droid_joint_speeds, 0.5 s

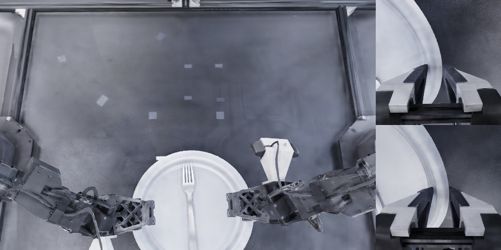R joints 21 1 36 -11 41 119, -113 -132 58, 1 26 -96, 3 -96 -26, 19. L joints -26 5 32 11 40 55, -134 111 61, 1 -27 -96, -5 96 -27, 18. Camera -155 -3 790, 29 0 -96, -1 -100 0

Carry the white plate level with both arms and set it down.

[0.04, 0.14, 0.00, -0.07, -0.11, 0.15, 1.00, -0.02, 0.09, 0.06, 0.04, -0.14, -0.04, 1.00]
